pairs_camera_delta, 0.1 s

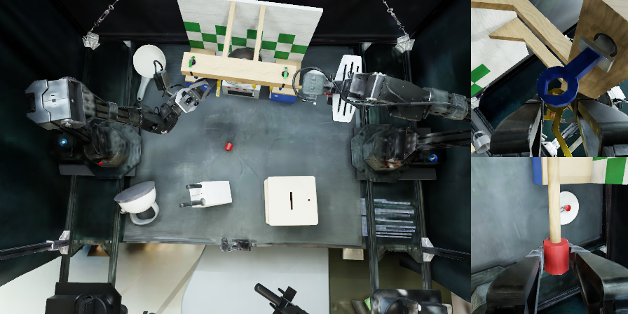R 254 -177 779, -11 -20 97, 11 -98 -18, 23. L -55 -218 804, 74 -57 -36, -10 45 -89, 23. Camera 1029, -1 -18 -98

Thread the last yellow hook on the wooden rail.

R: position x=+0 y=+0 z=+0 rotation rx=-0.1 ry=+0.0 rz=+0.0 grip=-23 | L: position x=+3 y=-3 z=+4 rotation rx=-0.2 ry=-0.3 rz=-0.3 grip=-23
